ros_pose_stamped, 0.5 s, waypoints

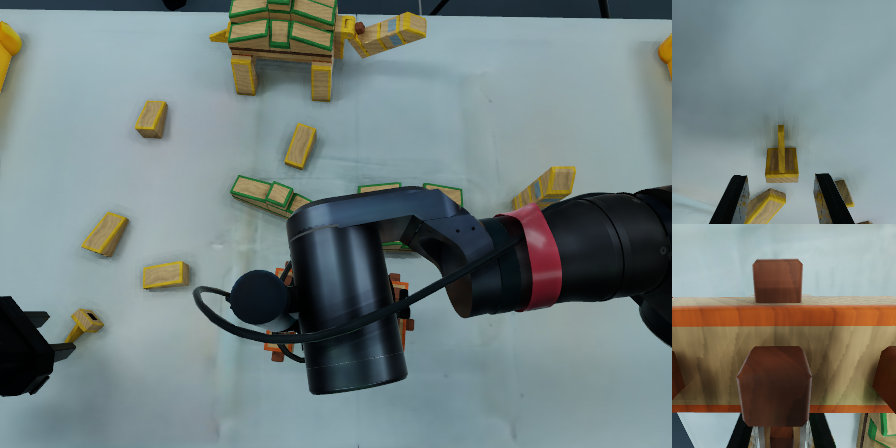R 192 -6 96, 0 0 -100, 100 -10 0, 31. L 165 366 62, 19 -18 -97, 69 73 1, 47. Camera 154 0 623, 29 0 -96, 2 -100 1
right_pose: {position: {x: 0.1922, y: -0.0065, z: 0.0963}, orientation: {x: 0.741, y: 0.671, z: -0.001, w: 0.001}}
right_gripper: {position: 0.0311}
left_pose: {position: {x: 0.1648, y: 0.3657, z: 0.0618}, orientation: {x: 0.367, y: 0.921, z: -0.046, w: 0.123}}
left_gripper: {position: 0.0469}

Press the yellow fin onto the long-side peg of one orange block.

right_pose: {position: {x: 0.1920, y: -0.0065, z: 0.0962}, orientation: {x: 0.741, y: 0.672, z: -0.001, w: 0.001}}
right_gripper: {position: 0.0000}
left_pose: {position: {x: 0.1691, y: 0.3615, z: 0.0174}, orientation: {x: 0.359, y: 0.924, z: -0.050, w: 0.121}}
left_gripper: {position: 0.0478}
